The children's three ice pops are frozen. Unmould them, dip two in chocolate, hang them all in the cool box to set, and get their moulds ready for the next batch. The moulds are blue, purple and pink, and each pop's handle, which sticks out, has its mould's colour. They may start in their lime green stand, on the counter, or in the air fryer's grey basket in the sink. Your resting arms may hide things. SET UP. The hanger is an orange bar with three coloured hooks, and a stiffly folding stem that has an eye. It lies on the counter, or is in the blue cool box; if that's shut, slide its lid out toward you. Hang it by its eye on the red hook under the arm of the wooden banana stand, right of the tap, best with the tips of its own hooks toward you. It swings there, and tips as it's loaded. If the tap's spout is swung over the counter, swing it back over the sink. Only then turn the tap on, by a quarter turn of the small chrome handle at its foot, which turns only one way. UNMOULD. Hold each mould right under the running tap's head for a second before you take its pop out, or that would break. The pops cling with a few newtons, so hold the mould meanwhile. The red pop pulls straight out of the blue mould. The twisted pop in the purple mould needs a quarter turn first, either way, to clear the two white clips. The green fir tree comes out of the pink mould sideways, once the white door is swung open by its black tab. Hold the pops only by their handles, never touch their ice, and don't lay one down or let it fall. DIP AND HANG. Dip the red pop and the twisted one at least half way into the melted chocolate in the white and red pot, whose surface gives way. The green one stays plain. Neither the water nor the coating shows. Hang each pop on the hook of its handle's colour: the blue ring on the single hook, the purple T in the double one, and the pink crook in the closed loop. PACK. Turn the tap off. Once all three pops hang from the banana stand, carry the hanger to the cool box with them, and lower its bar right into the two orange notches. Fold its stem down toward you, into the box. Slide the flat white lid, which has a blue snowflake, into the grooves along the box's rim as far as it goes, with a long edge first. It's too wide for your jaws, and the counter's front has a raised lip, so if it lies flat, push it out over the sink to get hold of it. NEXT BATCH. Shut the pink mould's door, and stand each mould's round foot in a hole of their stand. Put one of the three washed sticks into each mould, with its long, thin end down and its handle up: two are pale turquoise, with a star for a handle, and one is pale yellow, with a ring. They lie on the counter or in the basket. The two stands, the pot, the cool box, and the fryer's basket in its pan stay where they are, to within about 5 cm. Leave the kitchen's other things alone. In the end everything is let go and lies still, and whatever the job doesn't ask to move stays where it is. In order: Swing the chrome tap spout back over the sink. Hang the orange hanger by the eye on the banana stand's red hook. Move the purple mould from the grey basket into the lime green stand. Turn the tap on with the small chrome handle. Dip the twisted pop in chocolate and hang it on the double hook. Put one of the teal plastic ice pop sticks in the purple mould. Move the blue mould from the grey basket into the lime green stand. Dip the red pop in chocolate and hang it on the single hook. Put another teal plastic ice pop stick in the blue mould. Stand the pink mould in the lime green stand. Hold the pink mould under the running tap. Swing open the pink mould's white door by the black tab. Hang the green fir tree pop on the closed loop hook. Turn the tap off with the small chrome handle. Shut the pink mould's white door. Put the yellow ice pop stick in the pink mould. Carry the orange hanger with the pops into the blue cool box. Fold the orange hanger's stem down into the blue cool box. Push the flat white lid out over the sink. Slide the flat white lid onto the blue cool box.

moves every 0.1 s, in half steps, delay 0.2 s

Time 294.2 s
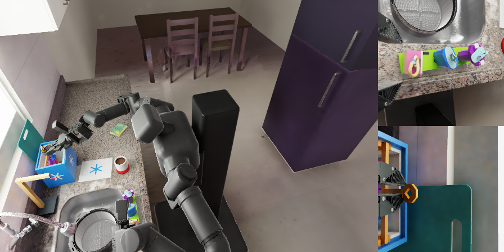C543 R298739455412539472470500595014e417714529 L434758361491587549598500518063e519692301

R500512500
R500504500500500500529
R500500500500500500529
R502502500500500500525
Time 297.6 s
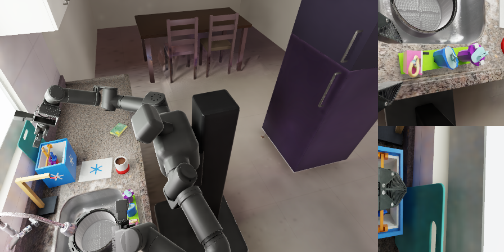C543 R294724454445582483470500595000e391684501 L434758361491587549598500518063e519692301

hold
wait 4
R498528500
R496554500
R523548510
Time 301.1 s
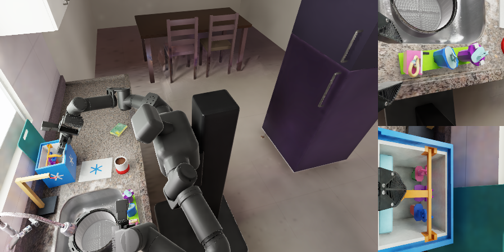C543 R315745460446582483470500595000e404699523 L434758361491587549598500518063e519692301

R536494522505474490500
R537500526507470489500
R537502530507468489500
R535502526507468489500
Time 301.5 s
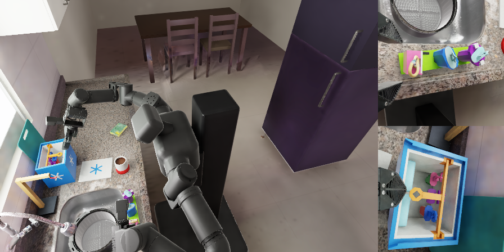C543 R323741463453585478457500590000e406695527 L434758361491587549598500518063e519692301

R533506526507468489500e506468515
R534508520507466491500e514452524
R533520528513464493500
R532532523517464494500
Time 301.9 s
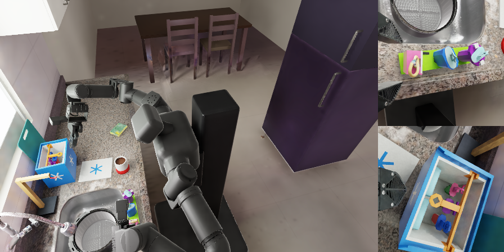C543 R331743468467590472437501577000e406692528 L434758361491587549598500518063e519692301

R530544517517464494540
R529550515517464496540e514476518
R526554517517464496540
R526554519517466496540
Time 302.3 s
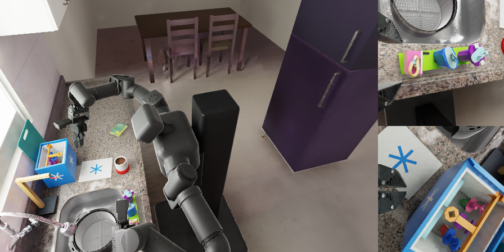C543 R337750473479595475418497557017e410686533 L434758361491587549598500518063e519692301

R526554517517466494540
R528554517515466494531
R526554517515466496516
R526556519515466494506
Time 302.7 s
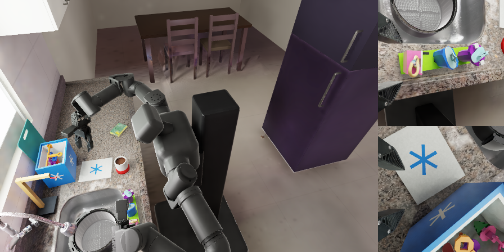C543 R341759477487597481407494537064e412684534 L434758361491587549598500518063e519692301

R526556517515466494500
R526556517517466496500
R526554517517466494500
R527554515515466494500
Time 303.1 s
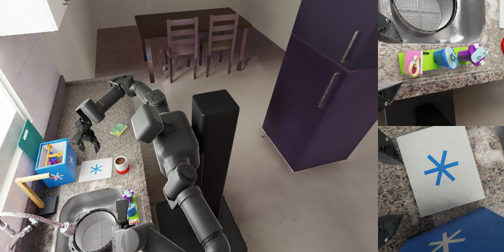C543 R346771480494599490400495509080e413685535 L434758361491587549598500518063e519692301

R515532510508482497500
R513532507504488496500
R510534505504486498500
R513538505506488497500
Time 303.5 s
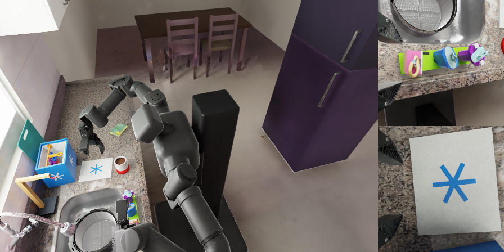C543 R350779483498600498400498491080e413686535 L434758361491587549598500518063e519692301

R510528503504492496500
R504522498
R502520500
R502518498
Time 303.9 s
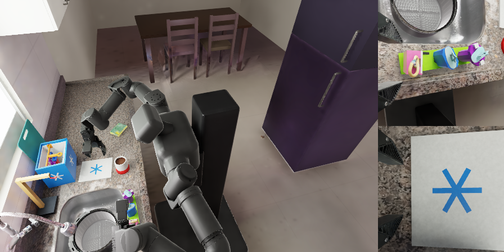C543 R351785484499600501401499483080e412688534 L434758361491587549598500518063e519692301

R504518498
R502518498
R502516498500498500500
R502512498
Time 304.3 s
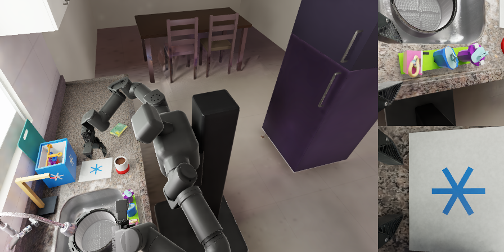C543 R351789485500600501402500483080e411689534 L434758361491587549598500518063e519692301

R502506498
hold
hold
hold
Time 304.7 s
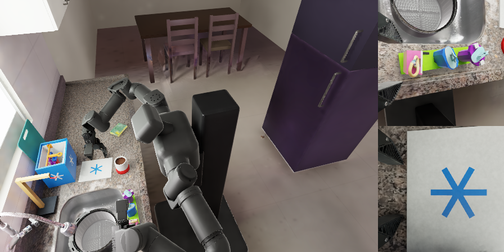C543 R352790485500600501402500482080e411690533 L434758361491587549598500518063e519692301

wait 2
R503500494
R505500490
R510500467
R514502447
R515502431
R515500433
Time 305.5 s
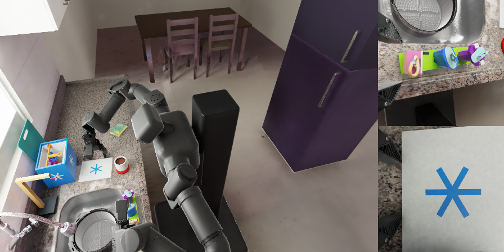C543 R352790481499600502401499483081e410690532 L434758361491587549598500518063e519692301

R517500433
R515500433
R515500433
R515500433
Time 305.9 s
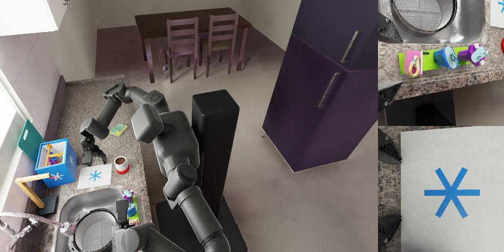C543 R355790469499600502402499483081e404692525 L434758361491587549598500518063e519692301

R515500435
R515500435
R506460479496496502500
R498420522494494503500
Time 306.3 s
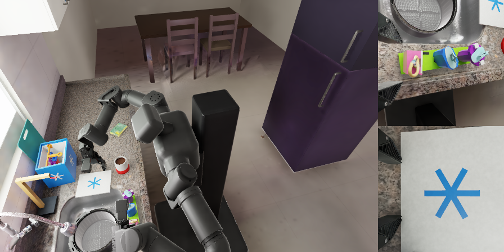C543 R357790456499600502402499482081e400693519 L434758361491587549598500518063e519692301

R488428533485490512460e548472578
R495460513476482520460e562492581
R509484509474480517460
R507484509476480518476
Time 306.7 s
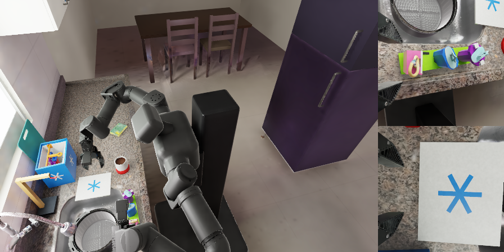C543 R357779457493600493404492475063e405690526 L434758361491587549598500518063e519692301

R505482509476480520488
R507482509474480519495
R507484513474480517500
R506486515476480518500
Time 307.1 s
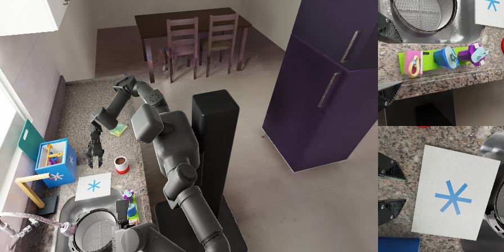C543 R358776457482594472411472463031e419688540 L434758361491587549598500518063e519692301

R504488515476482518500
R505488513476482518500
R504490515478480518500
R504490515478480518500
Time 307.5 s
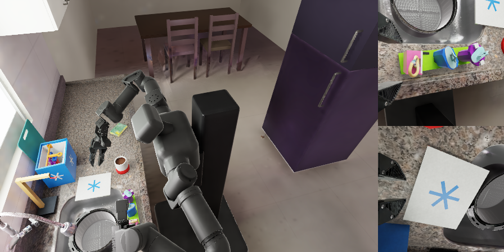C543 R359771457476584451423452457030e430685547 L434758361491587549598500518063e519692301

R502488514476482518500
R502488514476482516500
R504490515476480516500
R503490510476480518500
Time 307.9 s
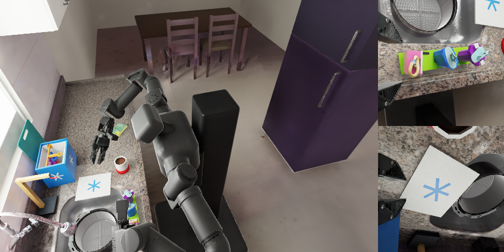C543 R360768457474569432438434456030e434684549 L434758361491587549598500518063e519692301

R503490510476480518500
R503490508476480518500
R501490508476480518500
R501488508476480518500
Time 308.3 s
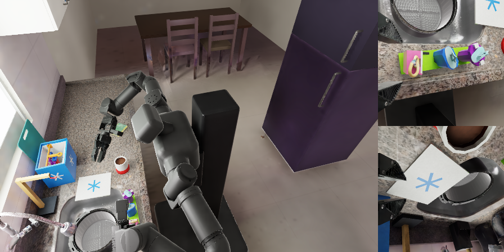C543 R362764458478551417455419462030e431686547 L434758361491587549598500518063e519692301

R501488508476480518500
R499486506476480520500
R498486504476480520500
R500484502476480520500
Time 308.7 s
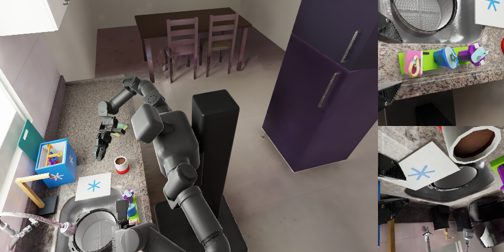C543 R363761460485534407470409471030e425690544 L434758361491587549598500518063e519692301

R502484502476480520500
R502484502476480520500
R500484502476478520500
R500484500476478520500
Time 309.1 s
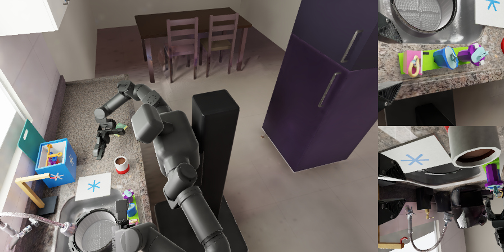C543 R365757461498512401489401488030e416696536 L434758361491587549598500518063e519692301

R498492498487488511500e486526476
Re500514496
R496498502
hold
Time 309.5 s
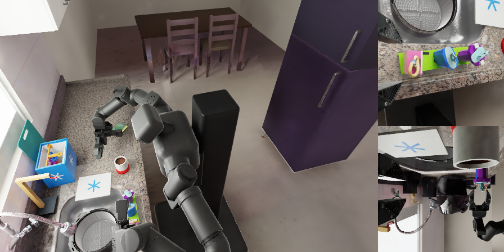C543 R366755461510500401500400500030e411701530 L434758361491587549598500518063e519692301

hold
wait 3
L487484493507490491477
L475468485516478484477
L460462480514474483482
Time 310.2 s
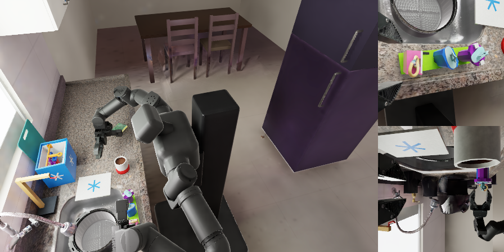C543 R365755461510500400500400500030e411701530 L434758361492586551598498519060e518691301

L459466486514472481493
L462478494512478485500
L466490500509482491500
L471496507509484491500
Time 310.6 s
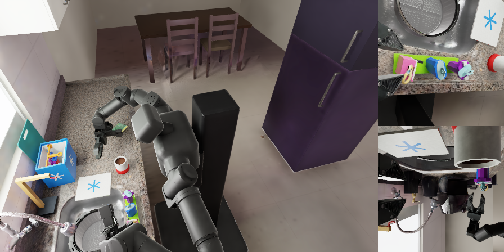C543 R365755461510500400500400500030e411701530 L428751359494580559592481535041e511687298

L479498504507488493500
L481504506505492494500
L480510514505492494500
L480512518505492494500
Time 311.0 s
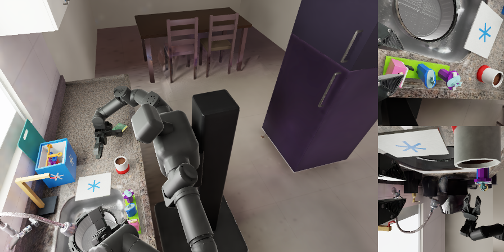C543 R365755461510500400500400500030e412701530 L423750360492577563587475543040e506684296

L482512518505492494500
L482512516505492494500
L482514516505492494500
L491510511502494496500
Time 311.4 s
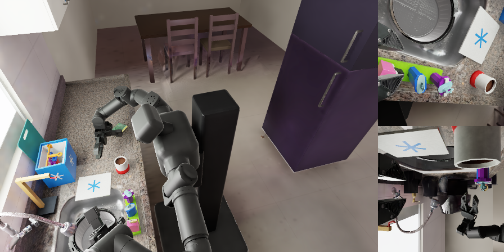C543 R365755461510500400500400500030e411701530 L418752364490575566583470547040e499680296

L493512511
L488514517502496498500
L486516521504496496500
L488518519502496496500
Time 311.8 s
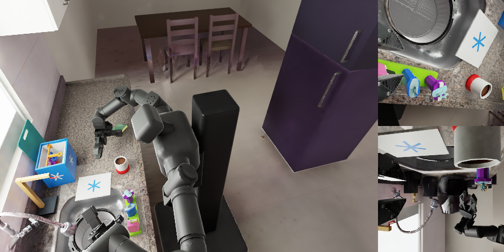C543 R365755461510500400500400500030e411701530 L415753367488574567580468550040e495678295

L488518519502494498500
L488518521502494498500
L488518521502496496500
L490514515502498496500
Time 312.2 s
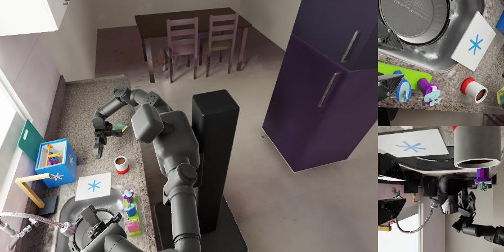C543 R365755461510500400500400500030e411701530 L412756371486572568578466552040e490677295

L488516515502496498500
L486518519502494498500
L490518521
L488518519502496498500
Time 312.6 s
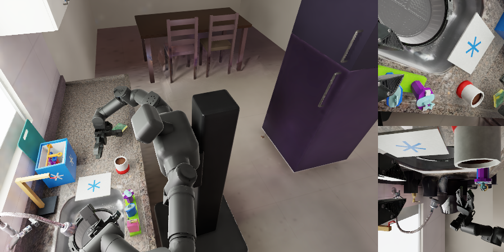C543 R365755461510500400500400500030e411701530 L410758374485571568576464554040e485676296

L486518521502496498500
L488518521502496496500
L488518521502496498500
L488514515502496498500
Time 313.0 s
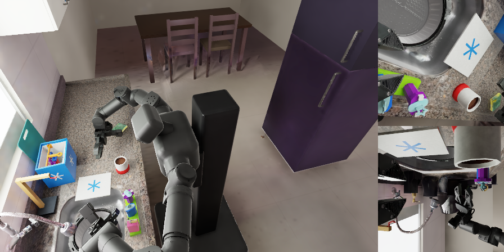C543 R365755461510500400500400500030e411701530 L407762379484570569574462556040e479676296

L488514517502496498500
L484516518502496498500
L488518523504496498500
L486516521502496498500
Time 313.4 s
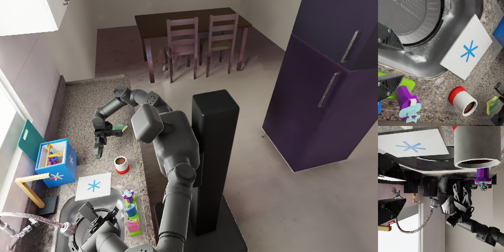C543 R365755461510500400500400500030e411701530 L404764382482570570572461557040e475676297

L488516521502496496500
L484516520502494498500
L486518521502494498500
L490514517
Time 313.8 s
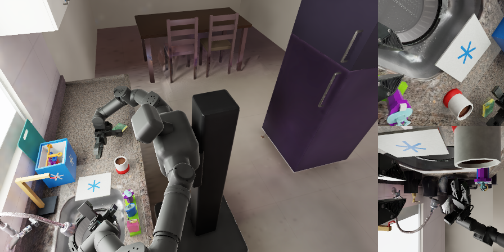C543 R365755461510500400500400500030e411701530 L401768387481568570569459559040e469678299

L488514517504496498500
L484514518504494496500
L486518521505494494500e471504511
L484516522504494496500
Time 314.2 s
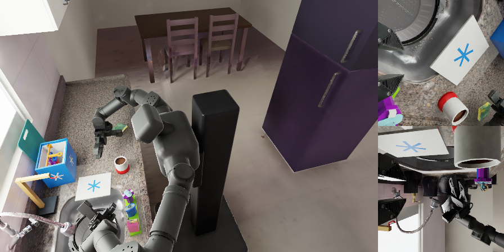C543 R365755461510500400500400500030e411701530 L398770390479567571567457560040e466679300

L488520519502494496500
L488518521502494496500
L486516521504494496500
L488514517504494496500
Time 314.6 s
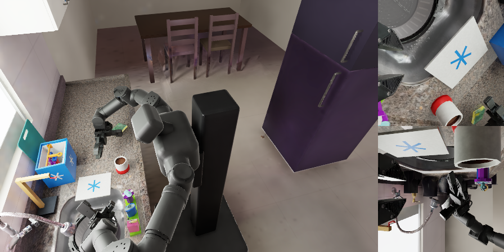C543 R365755461510500400500400500030e411701530 L395773395477565572563453562040e460681302

L486516517505494494500
L484514520507492493500
L484516522507492493500
L486516521505492492500
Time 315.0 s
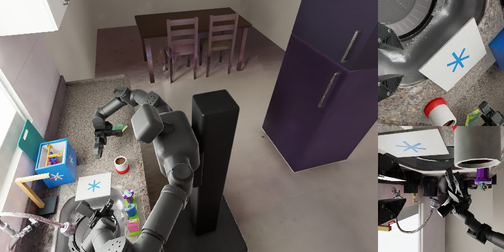C543 R365755461510500400500400500030e411701530 L392776399476564573558449563040e456684304

L484516520507490493500
L484514518507492495500
L486516519507490491500
L484514520509488489500
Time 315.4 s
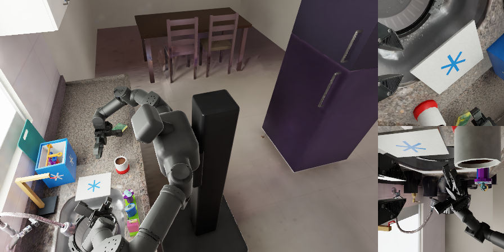C543 R365755461510500400500400500030e411701530 L389779403475561575551443564040e453687307

L484514520511488489500
L486512517509490491500
L486512515511488487500
L484510514514486483500
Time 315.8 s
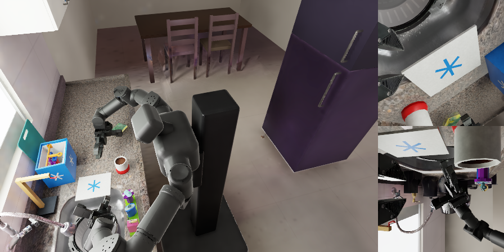C543 R365755461510500400500400500030e411701530 L386781406473558577542435564040e450690309

L487510513512486485500
L489508513512486483500
L489508513514484483500
L489506511514488485500
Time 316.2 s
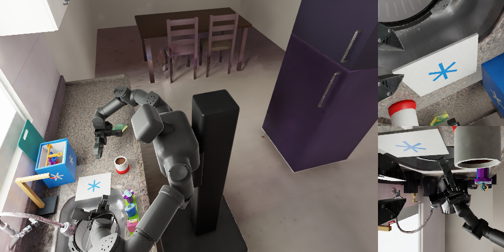C543 R365755461510500400500400500030e411701530 L383783409471554579528426561040e448694311

L491506509512488485500
L489506507509488487500
L493506509509490487500
L495504510509492489500
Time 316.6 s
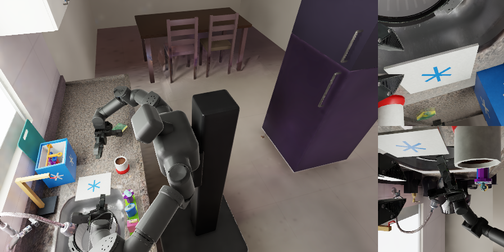C543 R365755461510500400500400500030e411701530 L381783410469550581513418556040e447697312

L493504507509492491500
L493504505509492491500
L495504506507492491500
L495504508507494493500
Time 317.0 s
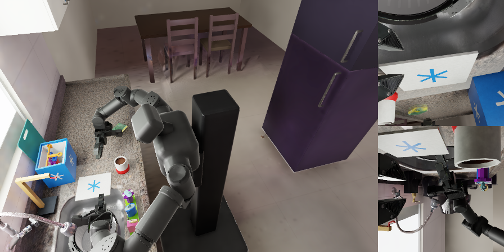C543 R365755461510500400500400500030e411701530 L379784412467547582503414551040e447699313

L495504508507494493500
L495504506507494493500
L495504506505494492500
L495504506505494492500
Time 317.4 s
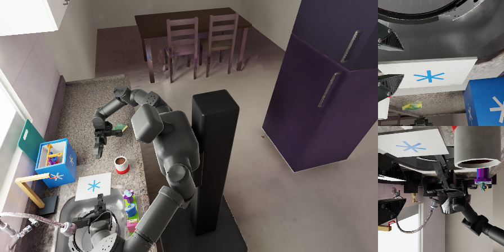C543 R365755461510500400500400500030e411701530 L378785413466545582496412547040e447701314

L495502508507494493500
L495504506507494491500
L497504506507494491500
L495504506507494493500
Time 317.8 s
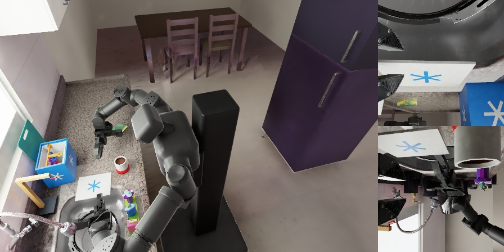C543 R365755461510500400500400500030e411701530 L377785413465544583490410543040e446702315

L497502506505494494500
L498502504
L502500504
hold
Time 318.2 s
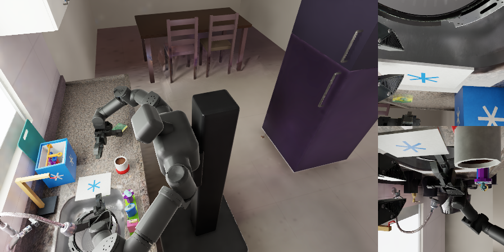C543 R365755461510500400500400500030e411701530 L376785414463542583483409539040e446704315

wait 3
L499502508
L497502512
L499502510
L495502508
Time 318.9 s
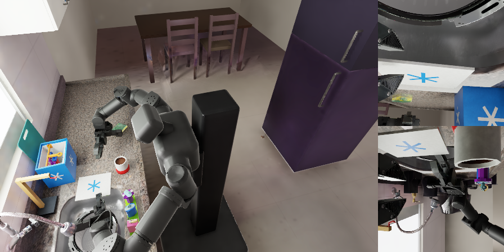C543 R365755461510500400500400500030e411701530 L376786415463542583483409539040e446704316

L493504509
L495502512
L495504508
L495504508
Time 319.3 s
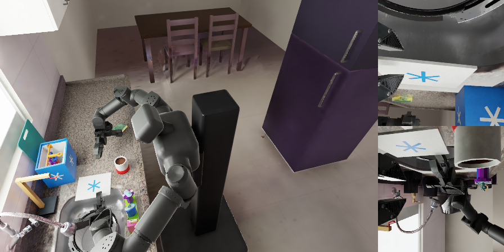C543 R365755461510500400500400500030e411701530 L376786417463542583483409538040e445705317

L493502507
L495502508
L495502506
L495504506
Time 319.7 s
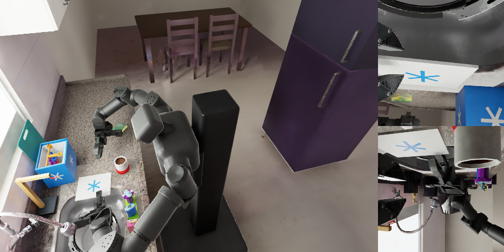C543 R365755461510500400500400500030e411701530 L375786419463542583483409538040e444705318

L493502505
L495502506
L495502506
L495504506
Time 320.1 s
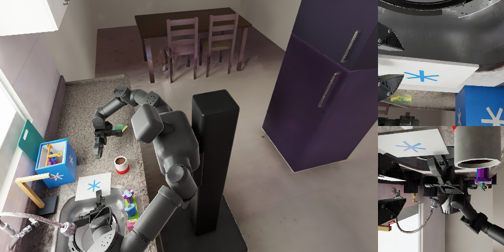C543 R365755461510500400500400500030e411701530 L374787420463542583483409538040e443706319

L495502506
L495502506
L495502506
L496502504
